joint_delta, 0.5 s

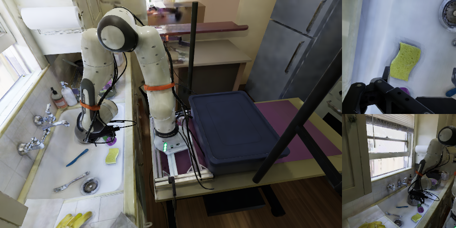R joints -11 10 7 -161 25 172 45, 361 -41 43, 2 9 -100, 97 25 5, 88. Camera 49 618 865, -10 -72 -69, -99 14 0

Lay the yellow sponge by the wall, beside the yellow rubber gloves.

R426673523594598574536500
